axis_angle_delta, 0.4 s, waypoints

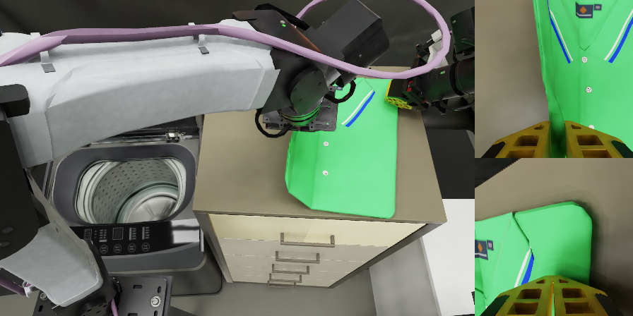R 407 -164 19, 33 52 -79, -14 -80 -59, 0. L 278 39 136, 47 -14 -87, -12 -99 9, 9. Camera -38 103 573, 47 6 -88, 5 -100 -4

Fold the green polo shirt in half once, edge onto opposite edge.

right position: 0.0 0.0 0.0; rotation: -0.84 0.48 0.26 0.4
left position: -0.8 -6.2 2.6; rotation: 0.68 -0.59 -0.43 4.9; gripper: 0.0
